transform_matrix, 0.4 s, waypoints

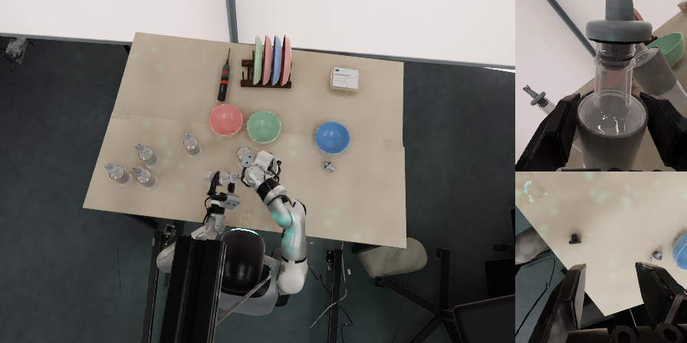R 308 -43 206, 5 -17 -98, 94 -33 10, 44. L 311 120 122, 100 -5 6, 0 -78 -63, 53. Camera -32 -43 1367, 29 4 -96, 15 -99 0
right matrix: 0.345 0.938 0.047 0.308 0.928 -0.333 -0.169 -0.043 -0.143 0.101 -0.985 0.206; gripper: 0.044
left matrix: -0.073 0.001 0.997 0.311 -0.627 -0.778 -0.046 0.120 0.775 -0.629 0.058 0.122; gripper: 0.053

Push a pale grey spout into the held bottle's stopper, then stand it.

right matrix: 0.344 0.938 0.033 0.307 0.929 -0.335 -0.156 -0.042 -0.135 0.084 -0.987 0.205
left matrix: -0.050 -0.042 0.998 0.305 -0.388 -0.920 -0.058 0.171 0.920 -0.390 0.030 0.152; gripper: 0.042
